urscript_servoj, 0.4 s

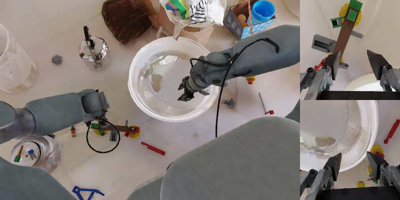R joints 54 35 -121 123 -95 33 -6, 342 -189 300, 15 23 -96, -86 52 -1, 49. L joints -36 -65 118 -96 126 -29 -20, 411 158 192, 3 -2 -100, 99 -16 3, 49. Camera 110 68 1198, 28 -14 -95, -44 -90 0
servoj([0.9353, 0.6125, -2.1183, 2.1522, -1.6617, 0.5711, -0.1018]) # right
rq_move(132) # right
servoj([-0.6265, -1.1316, 2.0525, -1.6730, 2.1919, -0.4989, -0.3412]) # left
rq_move(132) # left

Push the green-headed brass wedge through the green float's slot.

rq_move(130) # right
servoj([-0.7330, -0.7188, 2.1050, -1.4933, 2.1857, -0.3880, -0.4655]) # left
rq_move(128) # left
